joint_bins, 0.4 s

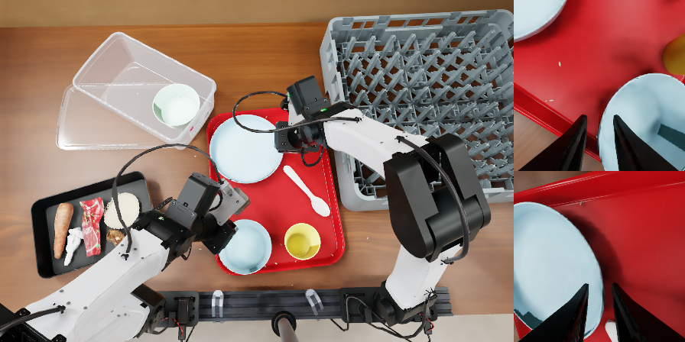R joints 23 116 71 -26 -13 24, 375 -43 32, 19 35 -92, 5 -94 -34, 27. L joints -31 70 25 -24 17 8, 170 87 49, 13 -43 -89, -69 -68 23, 30. Camera 65 29 789, 30 -1 -95, -2 -100 0

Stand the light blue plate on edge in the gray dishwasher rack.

128 128 128 128 127 128 70 128 127 128 129 129 131 26
